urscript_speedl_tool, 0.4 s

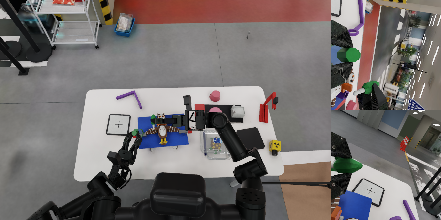R -58 1060 477, -93 35 15, 38 82 42, 27. L -149 1095 423, 28 11 95, 94 -26 -24, 26. Camera 1280, 0 89 45, 100 -1 0

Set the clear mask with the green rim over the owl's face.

speedl(in_tool([0.019, -0.026, 0.057, 0.08, 0.12, 0.13]), a=5) # right
rq_move(255) # right
speedl(in_tool([0.000, 0.000, 0.000, 0.00, 0.00, 0.00]), a=5) # left
rq_move(255) # left
